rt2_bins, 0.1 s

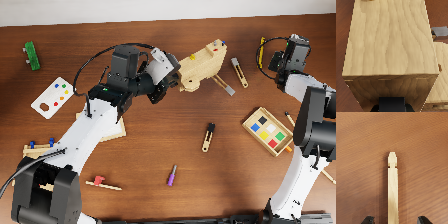R 549 -413 36, 68 -34 -64, -45 -89 0, 28. L 404 0 195, 41 -75 -52, -88 -48 0, 14. Camera 27 32 896, 37 -2 -93, -5 -100 0

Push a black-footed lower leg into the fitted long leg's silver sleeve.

0 129 127 126 128 128 128 179 128 128 128 128 128 128 255
